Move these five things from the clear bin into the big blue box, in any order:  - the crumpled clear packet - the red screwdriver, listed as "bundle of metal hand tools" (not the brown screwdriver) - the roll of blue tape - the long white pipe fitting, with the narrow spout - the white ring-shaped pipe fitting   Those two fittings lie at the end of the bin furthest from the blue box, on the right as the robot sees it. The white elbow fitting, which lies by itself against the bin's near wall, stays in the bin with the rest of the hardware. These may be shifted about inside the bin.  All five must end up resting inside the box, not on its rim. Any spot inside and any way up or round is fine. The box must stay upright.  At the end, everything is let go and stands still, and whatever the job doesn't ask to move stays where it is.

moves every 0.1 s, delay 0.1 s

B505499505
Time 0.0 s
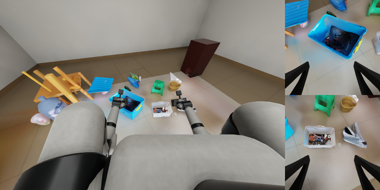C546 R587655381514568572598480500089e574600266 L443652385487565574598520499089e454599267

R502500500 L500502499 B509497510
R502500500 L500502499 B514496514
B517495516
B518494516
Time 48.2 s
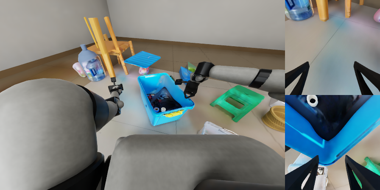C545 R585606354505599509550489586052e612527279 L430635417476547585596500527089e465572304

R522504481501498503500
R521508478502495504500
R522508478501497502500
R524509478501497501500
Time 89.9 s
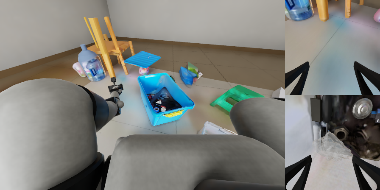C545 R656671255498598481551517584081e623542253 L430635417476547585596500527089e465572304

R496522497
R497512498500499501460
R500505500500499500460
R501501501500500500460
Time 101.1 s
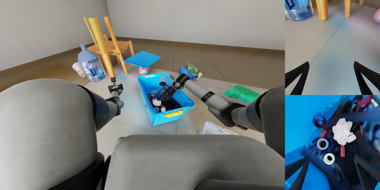C545 R547627369458590507561523576089e597566291 L430635417476547585596500527089e465572304

R510449493
R510449493
R505469495
R502487498
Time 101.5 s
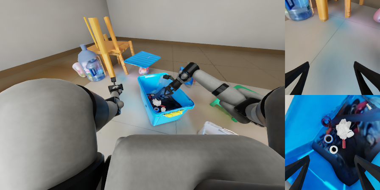C545 R550610368458590508561522576089e602559290 L430635417476547585596500527089e465572304

R499499498
R498501496
R498501496
R498501496
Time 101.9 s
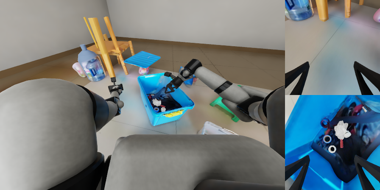C545 R551608369458590509562521576089e603557290 L430635417476547585596500527089e465572304

R498500498
hold
hold
hold
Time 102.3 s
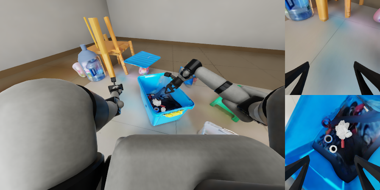C545 R551608368457590508561522576089e603557290 L430635417476547585596500527089e465572304

hold
hold
hold
hold
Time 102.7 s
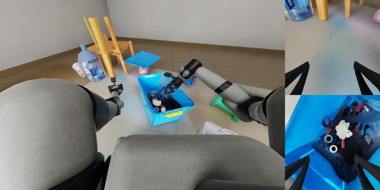C545 R550608368457590508561522576089e603557290 L430635417476547585596500527089e465572304

hold
hold
hold
hold
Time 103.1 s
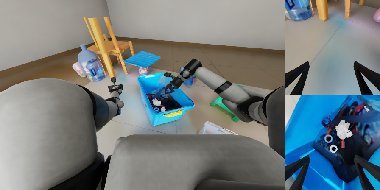C545 R550608368457590508561522576089e603557290 L430635417476547585596500527089e465572304

hold
hold
hold
hold
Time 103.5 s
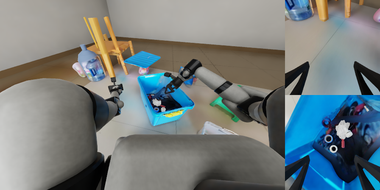C545 R550608368457590508561522576089e603557290 L430635417476547585596500527089e465572304

done
